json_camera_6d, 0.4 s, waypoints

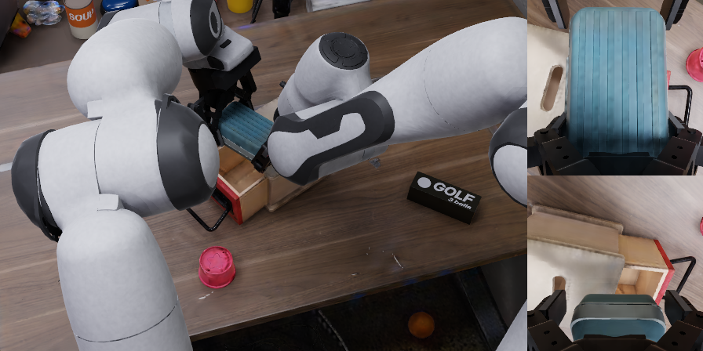R 22 -43 1323, -26 39 88, -62 63 -47, 85. L -54 -87 1359, 27 74 62, -62 62 -48, 74. Camera 1212, 0 -60 -80
{"right": {"position": [0.022, -0.043, 1.323], "rotation": [0.736, 0.672, -0.077, -0.623, 0.629, -0.466], "gripper": 0.085}, "left": {"position": [-0.054, -0.087, 1.359], "rotation": [0.739, 0.258, -0.622, -0.619, 0.625, -0.477], "gripper": 0.074}}

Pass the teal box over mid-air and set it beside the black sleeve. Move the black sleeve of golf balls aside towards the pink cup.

{"right": {"position": [-0.005, -0.056, 1.336], "rotation": [0.739, 0.670, -0.074, -0.617, 0.628, -0.475], "gripper": 0.085}, "left": {"position": [-0.054, -0.087, 1.359], "rotation": [0.739, 0.258, -0.622, -0.619, 0.625, -0.476], "gripper": 0.035}}
